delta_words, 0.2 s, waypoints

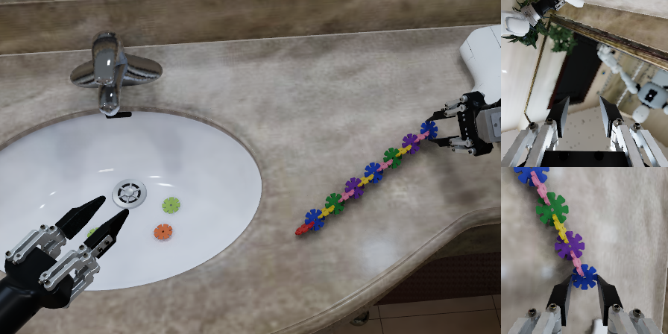R 291 932 643, -37 81 45, -18 -54 82, 31. L -155 684 365, 63 0 77, -71 39 58, 44. Camera 963, 0 85 52, 100 0 0

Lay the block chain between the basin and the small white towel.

R right 1 down 2 tipnear 1 cw 1 tipleft 1 close 13 L right 0 open 1
